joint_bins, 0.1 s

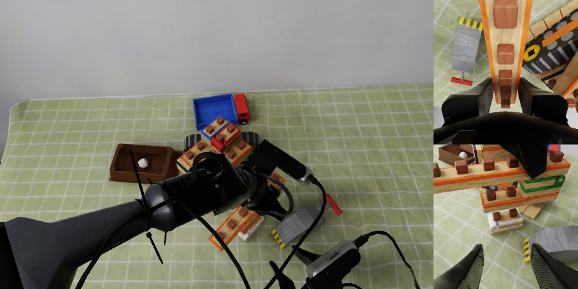R joints 101 74 -7 87 -56 -29, 146 -97 108, 73 46 -50, 54 -84 1, 45. L joints -54 102 -74 7 38 -18, 269 -59 134, 33 -34 -88, 68 73 -3, 31. Camera 13 -3 711, 54 5 -84, 1 -100 -5

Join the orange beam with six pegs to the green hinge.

128 128 128 128 128 128 116 128 129 129 129 126 127 44
